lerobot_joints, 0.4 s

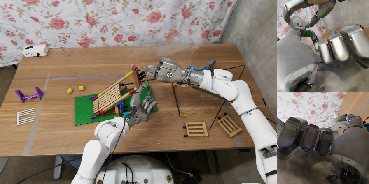R joints -39 -49 -16 -98 -111 29 -50, 592 -104 256, 81 40 -43, 8 -81 -59, 43, tips -48 -139 241, -47 -194 242, -19 -147 138, 2 -149 134, 22 -157 126. L joints 66 8 27 -121 -103 10 44, 516 -80 231, 72 -46 52, 3 -72 -69, 12, tips -68 158 223, -68 179 224, -35 155 127, -17 158 124, 2 165 116. Camera 33 -8 896, 56 -3 -83, -6 -100 0
{"right_j1.pos": -39.1, "right_j2.pos": -48.8, "right_j3.pos": -15.6, "right_j4.pos": -98.1, "right_j5.pos": -110.7, "right_j6.pos": 29.4, "right_j7.pos": -49.6, "right_grip.pos": 45, "right_thumb_x.pos": -48.2, "right_thumb_y.pos": -139.1, "right_thumb_z.pos": 241.0, "right_index_x.pos": -46.5, "right_index_y.pos": -193.8, "right_index_z.pos": 242.1, "right_middle_x.pos": -18.6, "right_middle_y.pos": -147.5, "right_middle_z.pos": 138.3, "right_ring_x.pos": 2.3, "right_ring_y.pos": -149.2, "right_ring_z.pos": 133.7, "right_little_x.pos": 22.3, "right_little_y.pos": -156.6, "right_little_z.pos": 126.0, "left_j1.pos": 66.1, "left_j2.pos": 8.5, "left_j3.pos": 27.3, "left_j4.pos": -120.9, "left_j5.pos": -103.2, "left_j6.pos": 10.0, "left_j7.pos": 43.6, "left_grip.pos": 12, "left_thumb_x.pos": -67.5, "left_thumb_y.pos": 158.4, "left_thumb_z.pos": 222.6, "left_index_x.pos": -68.0, "left_index_y.pos": 179.4, "left_index_z.pos": 223.9, "left_middle_x.pos": -35.1, "left_middle_y.pos": 155.0, "left_middle_z.pos": 127.3, "left_ring_x.pos": -16.7, "left_ring_y.pos": 158.2, "left_ring_z.pos": 123.7, "left_little_x.pos": 1.6, "left_little_y.pos": 164.7, "left_little_z.pos": 116.3}

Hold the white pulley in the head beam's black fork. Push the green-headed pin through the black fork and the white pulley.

{"right_j1.pos": -39.3, "right_j2.pos": -48.1, "right_j3.pos": -16.3, "right_j4.pos": -98.4, "right_j5.pos": -111.2, "right_j6.pos": 28.7, "right_j7.pos": -49.1, "right_grip.pos": 0, "right_thumb_x.pos": -48.3, "right_thumb_y.pos": -138.8, "right_thumb_z.pos": 241.1, "right_index_x.pos": -46.5, "right_index_y.pos": -193.7, "right_index_z.pos": 242.1, "right_middle_x.pos": -18.6, "right_middle_y.pos": -147.4, "right_middle_z.pos": 138.3, "right_ring_x.pos": 2.2, "right_ring_y.pos": -149.3, "right_ring_z.pos": 133.6, "right_little_x.pos": 22.3, "right_little_y.pos": -156.7, "right_little_z.pos": 125.9, "left_j1.pos": 66.1, "left_j2.pos": 8.5, "left_j3.pos": 27.3, "left_j4.pos": -120.9, "left_j5.pos": -103.2, "left_j6.pos": 10.0, "left_j7.pos": 43.6, "left_grip.pos": 0, "left_thumb_x.pos": -67.5, "left_thumb_y.pos": 158.3, "left_thumb_z.pos": 222.6, "left_index_x.pos": -67.9, "left_index_y.pos": 179.3, "left_index_z.pos": 223.9, "left_middle_x.pos": -35.1, "left_middle_y.pos": 155.0, "left_middle_z.pos": 127.3, "left_ring_x.pos": -16.7, "left_ring_y.pos": 158.2, "left_ring_z.pos": 123.7, "left_little_x.pos": 1.6, "left_little_y.pos": 164.7, "left_little_z.pos": 116.3}
